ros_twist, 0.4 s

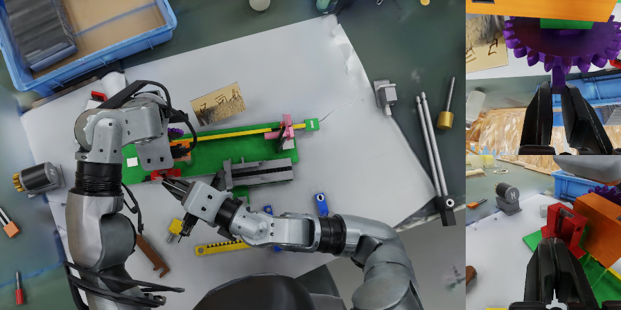R 264 85 96, 68 70 -21, 71 -70 0, 0. L 396 66 118, 40 -7 -92, 17 98 0, 9. Camera 155 4 824, 17 -5 -98, -30 -95 0

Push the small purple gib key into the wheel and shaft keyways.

right_twist: {linear: {x: 0.000, y: 0.000, z: 0.000}, angular: {x: 0.00, y: 0.00, z: 0.00}}
right_gripper: {position: 0.000}
left_twist: {linear: {x: -0.015, y: 0.002, z: 0.000}, angular: {x: 0.00, y: 0.00, z: 0.00}}
left_gripper: {position: 0.000}
